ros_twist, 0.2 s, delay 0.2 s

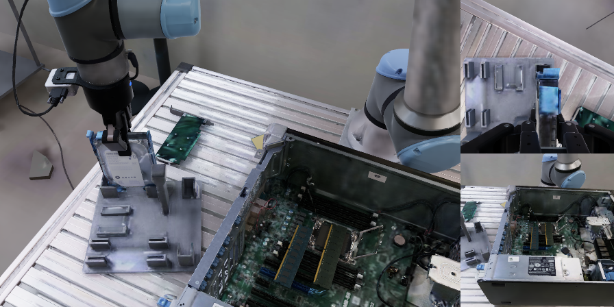R 359 -443 155, -1 0 -100, -91 -42 1, 25. Camera 747 -62 725, -59 -26 -76, -40 92 0

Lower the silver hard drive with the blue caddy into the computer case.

twist: {linear: {x: 0.006, y: 0.016, z: 0.266}, angular: {x: 0.00, y: 0.00, z: 0.00}}
gripper: {position: 0.000}
